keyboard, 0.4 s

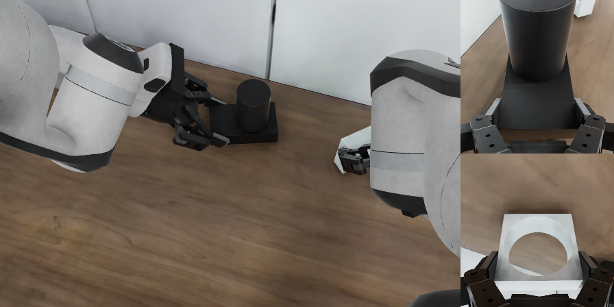R 220 772 482, -30 77 57, -89 -1 -45, 69. L -18 798 545, 77 64 5, 6 0 -100, 63. Camera 833, 0 86 52, 100 0 0

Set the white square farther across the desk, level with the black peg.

R> d4 f7 w3 x40 L> f9 w5 x40
